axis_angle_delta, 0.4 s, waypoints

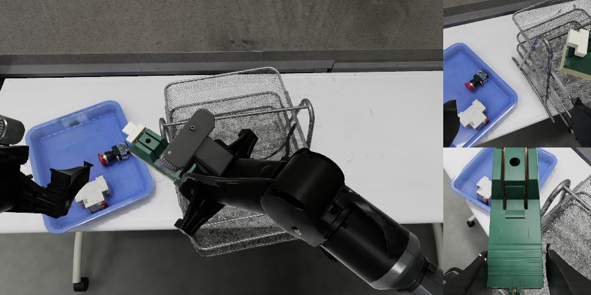R 234 -12 317, 45 55 -71, 83 -55 10, 41. L 226 168 364, 69 -28 -67, -36 -93 3, 87. Camera 10 -53 751, 53 0 -85, -1 -100 0

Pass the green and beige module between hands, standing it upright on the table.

right position: 4.6 -10.4 6.3; rotation: 0.28 -0.68 -0.68 15.9; gripper: 0.0
left position: 0.1 2.1 0.1; rotation: 0.01 -0.21 0.98 3.7; gripper: 8.8
